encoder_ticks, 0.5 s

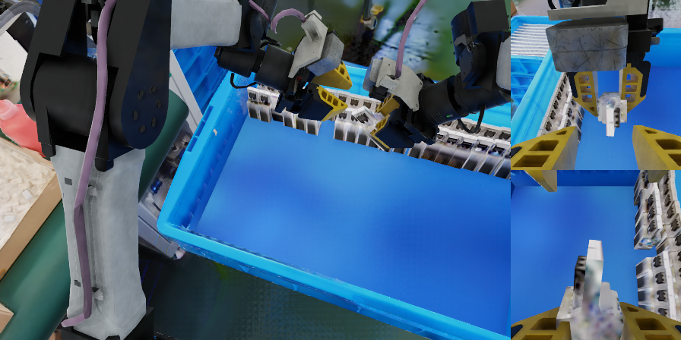R joints 15 135 92 -35 -43 -68, 426 -2 190, -1 70 -72, 100 -3 -4, 25. L joints -3 132 89 -38 66 81, 431 61 247, 3 -91 -41, -100 -2 -1, 37. Camera 56 14 745, 40 25 -88, 28 -95 -14
2215,3580,3097,1654,1561,1280,25,2019,3547,3060,1613,2794,2970,37

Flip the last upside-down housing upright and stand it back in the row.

2213,3580,3097,1655,1556,1255,0,2004,3556,3047,1650,2801,2938,37
